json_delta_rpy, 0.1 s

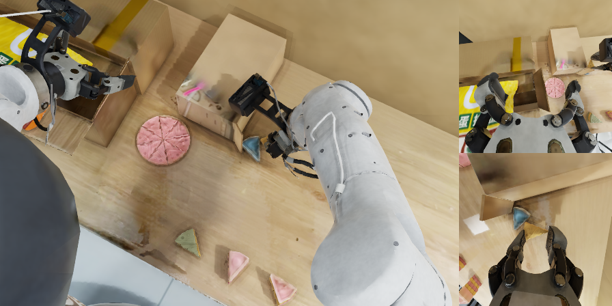R 549 -39 41, 13 36 -92, 97 -23 5, 43. L 465 253 215, 82 -10 -56, -12 -99 0, 120. Camera 154 -152 965, 33 18 -93, 48 -88 0

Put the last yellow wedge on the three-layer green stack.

{"right": {"position": {"x": -14.1, "y": 2.5, "z": 3.3}, "rotation": {"roll": 0.2, "pitch": 0.1, "yaw": -3.5}, "grip": 0.27}}
